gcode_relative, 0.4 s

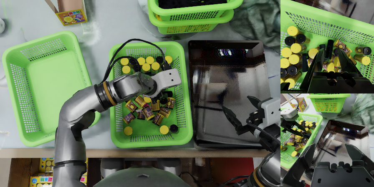R 229 -277 170, 73 33 -60, 36 -93 -8, 82. L 288 -78 76, 8 -51 -85, -96 -28 8, 34. Camera 145 9 708, 21 -1 -98, 0 -100 1

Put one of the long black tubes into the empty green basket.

T2 G91 G1 X2.0 Y-15.4 Z-35.1 A1.6 B-2.3 C-1.7 S33.3
